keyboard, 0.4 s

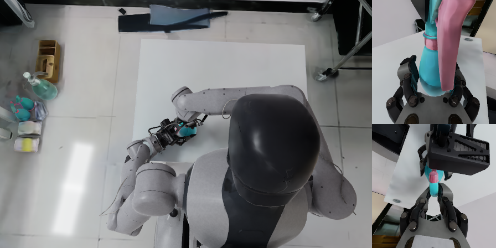R 4 1248 333, -1 100 0, -63 -1 78, 16. L 15 1337 338, 87 0 49, 49 -1 -87, 77. Camera 1414, 0 97 25, 100 0 0

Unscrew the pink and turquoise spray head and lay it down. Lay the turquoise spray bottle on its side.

R> r2 q17 x16 L> s2 e7 x39
